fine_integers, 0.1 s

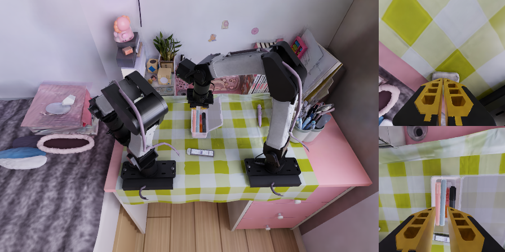R 250 35 96, 27 4 -96, -2 -100 -4, 18. L 128 320 23, 12 -13 -98, -68 -73 1, 0. Camera -382 90 743, 63 -2 -77, -3 -100 0
25023,3510,9565,-30713,426,-4207,1847,12826,32033,2325,28402,-11226,2507,0

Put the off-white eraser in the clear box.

23363,3205,12134,-30363,-2167,-4361,1788,12514,31443,1629,28320,-11394,2435,0
